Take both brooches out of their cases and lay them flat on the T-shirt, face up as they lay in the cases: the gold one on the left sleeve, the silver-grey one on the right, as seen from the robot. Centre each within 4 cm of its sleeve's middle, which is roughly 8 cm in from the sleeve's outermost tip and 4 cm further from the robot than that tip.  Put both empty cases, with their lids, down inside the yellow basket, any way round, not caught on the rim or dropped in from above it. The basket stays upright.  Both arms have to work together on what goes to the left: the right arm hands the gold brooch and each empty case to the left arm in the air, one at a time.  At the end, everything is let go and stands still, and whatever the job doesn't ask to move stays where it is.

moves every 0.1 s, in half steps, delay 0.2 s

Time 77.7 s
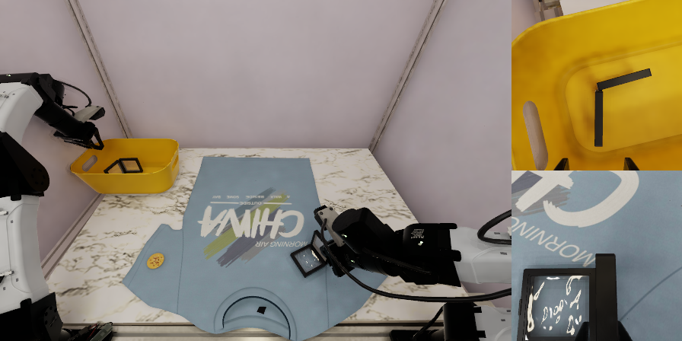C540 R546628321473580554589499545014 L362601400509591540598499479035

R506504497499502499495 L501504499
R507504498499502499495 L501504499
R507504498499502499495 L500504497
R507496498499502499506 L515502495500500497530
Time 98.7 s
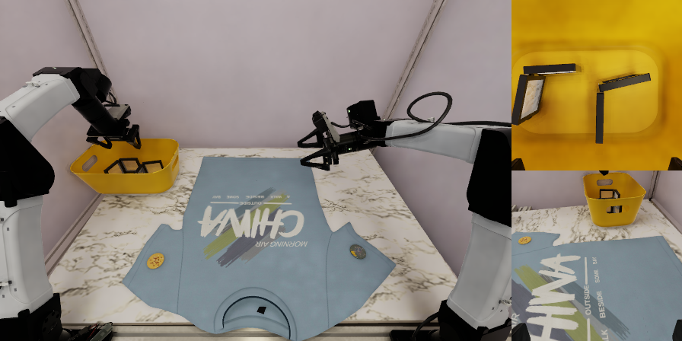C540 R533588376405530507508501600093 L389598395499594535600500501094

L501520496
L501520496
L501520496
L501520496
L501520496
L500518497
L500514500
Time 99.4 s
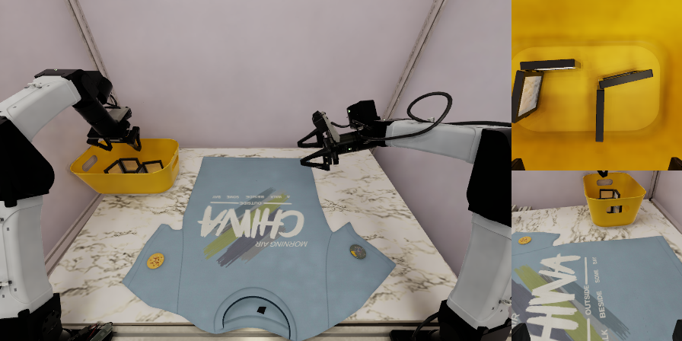C540 R533588376405530507508501600093 L389599395499594534600500501094

L500510500
L501508501
L501508501
L500506503
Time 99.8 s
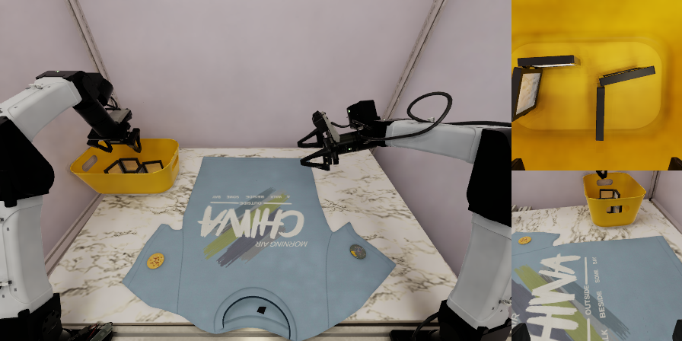C540 R533588376405530507508501600093 L389600394499595532600500501094

L500504503
L500506503
L502506504
L503506503
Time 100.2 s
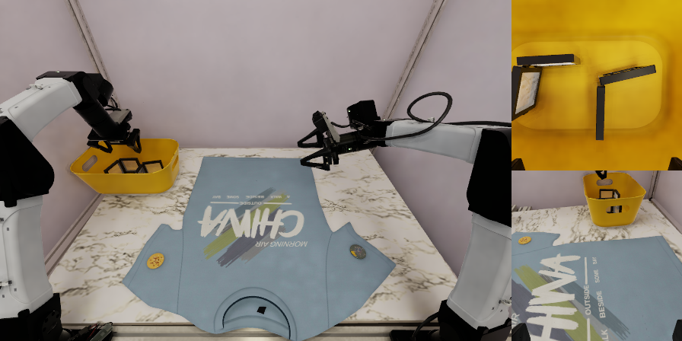C540 R533588376405530508508501600093 L389600394499595532600500501094

L503504503
L502506504
L502506504
L502504504
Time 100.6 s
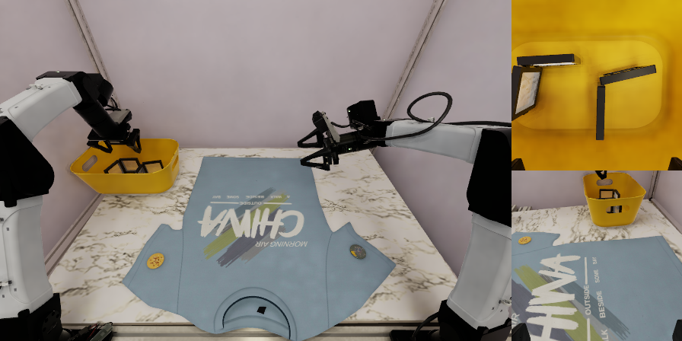C540 R533588376405530508508501600093 L389600394499595532600500501094

L503504503
L503506503
L503504503
L502504504
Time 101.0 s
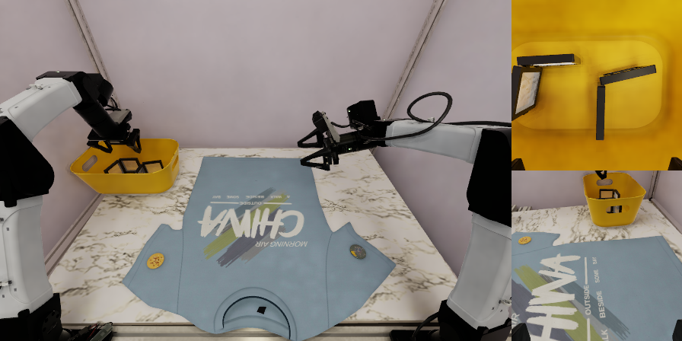C540 R533588376405530508508501600093 L389600394499595532600500501094

L502504504
L502504504
L503504503
L503504503
L502504504
L503504503
L503504503
done
